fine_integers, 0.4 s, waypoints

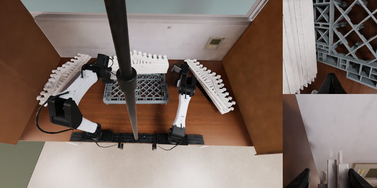R 659 -412 57, 95 -31 -3, 2 -3 100, 44. L 365 184 202, 51 -7 -86, -86 -8 -51, 0. Camera -145 -47 863, 50 2 -86, 5 -100 0
65867,-41211,5699,13801,9813,9781,4412,36479,18409,20216,-20132,18871,-6263,0

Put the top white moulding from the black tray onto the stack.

65086,-41540,7119,13663,9660,9582,4424,36484,18403,20210,-20132,18855,-6265,0
